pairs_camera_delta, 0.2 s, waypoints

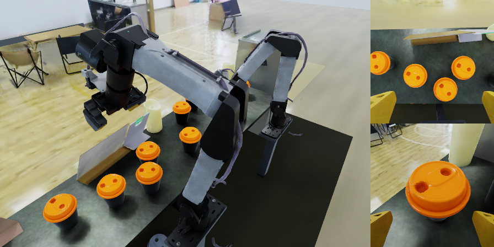R 180 -184 1197, -3 -21 98, 100 1 4, 93. L -193 -22 609, -33 52 79, 64 -49 59, 94. Camera 663, 0 -79 -61

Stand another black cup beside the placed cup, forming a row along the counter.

R: position x=+8 y=+14 z=+31 rotation rx=-1.4 ry=+3.2 rz=-1.6 grip=+1 | L: position x=+0 y=+0 z=+0
